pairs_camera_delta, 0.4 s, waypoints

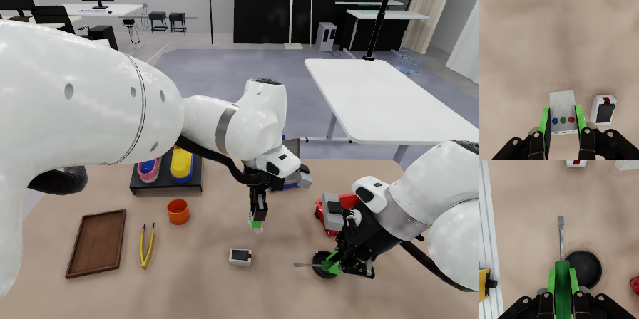R 210 230 580, -38 71 59, 9 -61 79, 19. L 41 151 681, -3 87 49, 7 49 -87, 34. Camera 599, 1 -79 -61

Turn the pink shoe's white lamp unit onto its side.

R: position x=+0 y=+0 z=+0 grip=-19 | L: position x=+8 y=+7 z=+3 rotation rx=+3.1 ry=-19.3 rz=+17.3 grip=-34
